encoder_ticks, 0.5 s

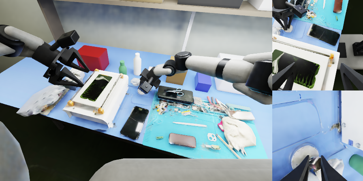R joints -57 17 -64 -59 -30 -36 -41, 560 33 26, 7 51 -86, 39 78 50, 18. L joints -76 88 -76 -106 45 -8 -71, 402 232 233, 1 -70 -71, -100 0 -1, 70. Torso joints 559. Base. Camera 65 60 511, 70 0 -71, 0 -100 0
1405,2243,1323,1373,1710,1638,1581,18,1179,3045,1182,845,2562,1957,1242,70,559,0,0,2048

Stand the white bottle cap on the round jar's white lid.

1406,2242,1320,1374,1715,1638,1568,33,1179,3045,1182,845,2562,1957,1242,70,559,0,0,2048
